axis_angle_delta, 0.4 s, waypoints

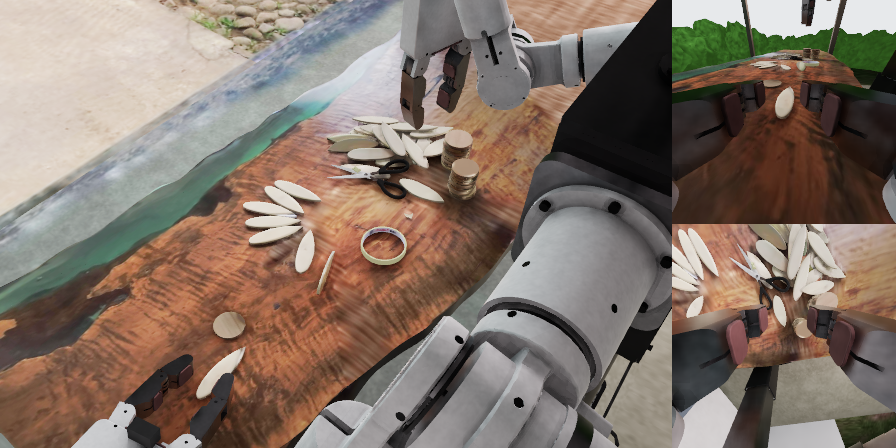R 424 -274 181, 1 0 -100, -32 -95 -1, 71. L 453 339 30, 17 -96 -21, -99 -17 -3, 66. Camera -55 689 1021, 40 -55 -74, -81 -59 0

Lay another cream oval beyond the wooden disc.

right position: 0.0 0.0 0.0; gripper: 7.2
left position: 0.1 0.1 2.7; rotation: -0.39 -0.75 0.53 0.1; gripper: 7.3
